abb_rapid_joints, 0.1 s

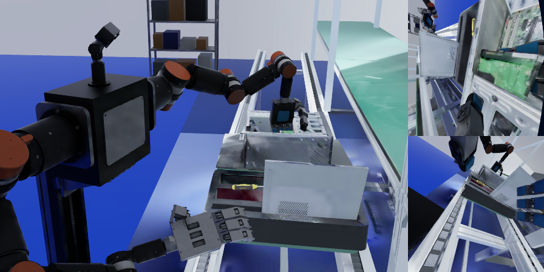R joints 141 -65 -1 78 -90 -38 15, 483 -95 223, -32 72 -62, -95 -25 20, 123, tips -101 -39 148, -152 -185 137, -123 -203 134, -93 -219 133. L joints -146 -35 -89 58 -14 -120 97, 564 725 250, 54 -75 -38, -58 -1 -81, 54, tips -101 61 138, -108 129 141, -80 144 139, -51 155 133. Torso joints 515. Base. Head 26 43. Camera 962 -1177 935, -38 86 -34, 91 41 0
T_ROB_R: MoveAbsJ [141.4,-64.9,-0.5,78.0,-90.1,-38.3,14.9], vmax, fine, tool0;
T_ROB_R: g_MoveTo 122.9;
T_ROB_R: Set_thumb [-100.7,-39.0,148.3];
T_ROB_R: Set_index [-152.1,-185.1,136.5];
T_ROB_R: Set_middle [-123.3,-202.9,134.1];
T_ROB_R: Set_ring [-93.4,-219.0,132.6];
T_ROB_L: MoveAbsJ [-145.9,-35.3,-89.4,58.2,-14.0,-120.2,96.7], vmax, fine, tool0;
T_ROB_L: g_MoveTo 54.4;
T_ROB_L: Set_thumb [-101.1,61.1,138.0];
T_ROB_L: Set_index [-108.1,129.5,140.8];
T_ROB_L: Set_middle [-80.2,144.1,138.7];
T_ROB_L: Set_ring [-50.6,154.8,133.3];
Set_torso [515.1];
Set_base [0.0,0.0,0.0];
Set_head [25.8,42.9];

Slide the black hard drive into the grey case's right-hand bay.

T_ROB_R: g_MoveTo 125.3;
T_ROB_R: Set_thumb [-100.6,-39.6,148.2];
T_ROB_R: Set_index [-151.7,-184.7,136.7];
T_ROB_R: Set_middle [-122.8,-202.3,134.3];
T_ROB_R: Set_ring [-93.3,-218.7,132.7];
T_ROB_L: MoveAbsJ [-145.8,-35.2,-89.4,58.4,-14.3,-120.3,97.0], vmax, fine, tool0;
T_ROB_L: g_MoveTo 53.7;
T_ROB_L: Set_thumb [-100.7,61.6,137.8];
T_ROB_L: Set_middle [-80.0,143.8,138.6];
T_ROB_L: Set_ring [-50.2,154.0,133.0];
Set_head [25.7,42.8];
